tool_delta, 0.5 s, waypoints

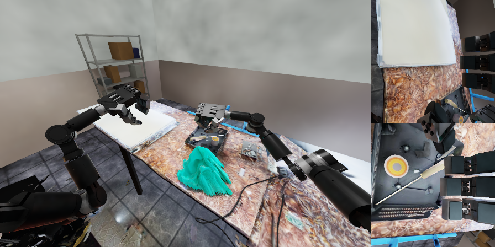R 119 468 643, 9 97 23, 53 15 -83, 1, tips -113 -73 124, -87 -83 114, -60 -96 112, -38 -113 105. L -224 327 545, 12 97 23, 1 -23 97, 57, tips -112 61 134, -119 125 132, -94 144 134, -70 162 126. Base. Camera 600, 0 55 83, 100 0 0

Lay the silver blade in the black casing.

R490510557500500500499t500500500i500500501m500500500r500501500 L500500500500500499499t500500500i500500500m500500500r500500500 B500500500
